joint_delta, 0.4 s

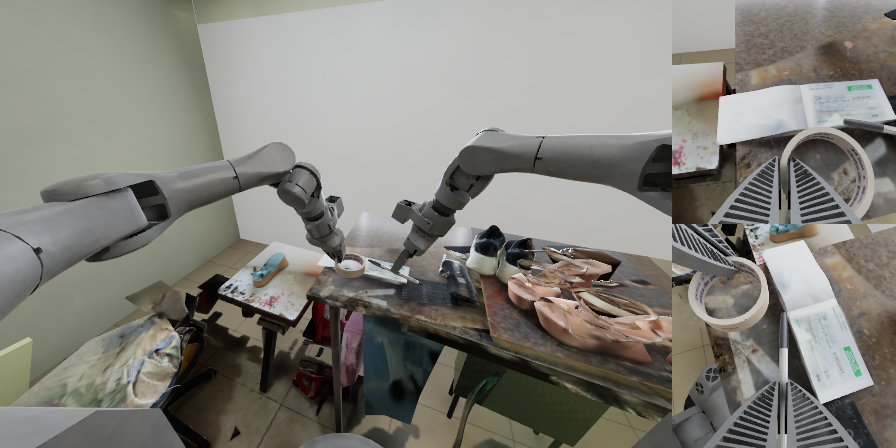R joints 10 -50 -97 -91 74 -62 20, 372 -157 95, 24 29 -92, 76 -65 0, 6. L joints 7 31 76 -82 -113 59 41, 421 17 98, 43 -24 -87, -48 -87 0, 9. Base. Camera -225 23 551, 89 0 -46, 0 -100 0

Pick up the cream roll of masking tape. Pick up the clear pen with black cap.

R497570495613518506488494 L507465500484463477561491 B500500500
